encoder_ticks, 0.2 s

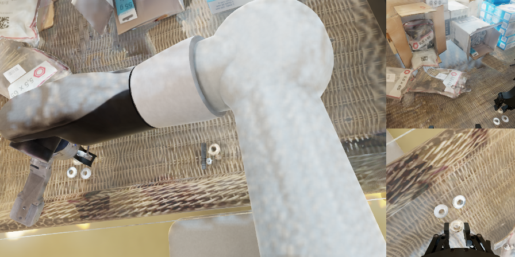R joints 82 -7 -103 -82 7 26 50, 302 222 30, 7 37 -93, 48 80 36, 23. L joints 78 36 -83 -125 -56 30 -51, 261 436 222, 75 -32 -58, -40 -92 0, 69. Camera 113 -215 711, 29 25 -92, -7 -96 -28
2985,1966,874,1116,2133,2348,2620,23,2937,2453,1103,623,1416,2392,1471,69

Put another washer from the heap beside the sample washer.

2965,1966,877,1124,2107,2345,2627,20,2937,2453,1103,623,1416,2392,1471,69
